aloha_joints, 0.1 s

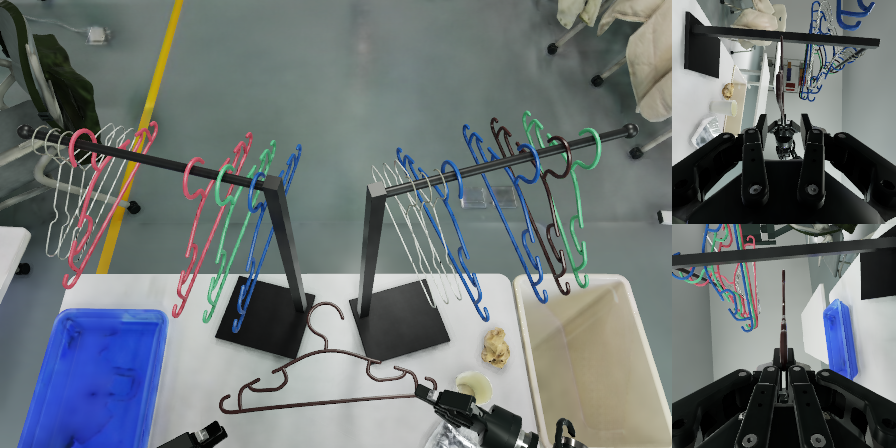R joints 2 -50 55 93 129 -40 -31, 308 -163 330, 44 90 -6, -10 -1 -100, 6. L joints 30 51 -72 -109 -123 32 37, 238 190 337, 58 -81 -5, 9 0 100, 39. Camera 159 -25 1223, 48 2 -88, 2 -100 -1
[0.518, 0.881, -1.255, -1.901, -2.140, 0.560, 0.640, 0.45, 0.028, -0.873, 0.968, 1.620, 2.247, -0.692, -0.543, 0.07]

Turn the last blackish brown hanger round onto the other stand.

[0.518, 0.881, -1.255, -1.901, -2.140, 0.560, 0.640, 0.46, 0.031, -0.879, 0.967, 1.619, 2.252, -0.691, -0.547, 0.00]
